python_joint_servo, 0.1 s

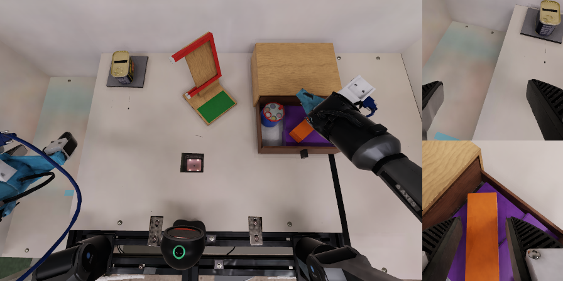R joints 12 93 -56 -43 48 90, 360 -333 85, 38 -43 -82, -76 -65 -1, 48. L joints 16 46 -29 0 27 1, 255 366 157, 73 22 -65, 29 -96 0, 93. Camera 142 -26 585, 28 1 -96, 0 -100 -1
right.servo_j([0.203, 1.618, -0.973, -0.752, 0.836, 1.578])
right.gripper.move(0.048)
left.servo_j([0.272, 0.809, -0.503, 0.001, 0.477, 0.012])
left.gripper.move(0.093)

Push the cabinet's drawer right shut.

right.servo_j([0.211, 1.597, -1.002, -0.714, 0.879, 1.525])
